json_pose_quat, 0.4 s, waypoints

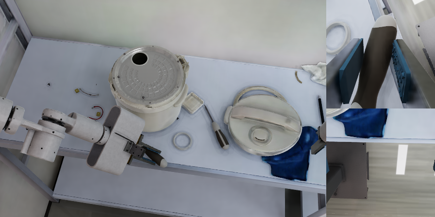R 417 -412 211, 3 2 -100, 3 -100 -2, 94. L 396 23 54, 9 -65 -75, -89 29 -36, 26. Camera 65 -57 983, 46 7 -88, 16 -99 0
{"right": {"position": [0.417, -0.412, 0.211], "rotation": [0.011, -1.000, -0.013, -0.014], "gripper": 0.094}, "left": {"position": [0.396, 0.023, 0.054], "rotation": [0.146, 0.502, -0.790, 0.320], "gripper": 0.026}}

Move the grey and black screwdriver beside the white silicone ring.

{"right": {"position": [0.418, -0.410, 0.213], "rotation": [0.011, -1.000, -0.013, -0.015]}, "left": {"position": [0.397, 0.020, 0.055], "rotation": [0.137, 0.494, -0.796, 0.322], "gripper": 0.015}}
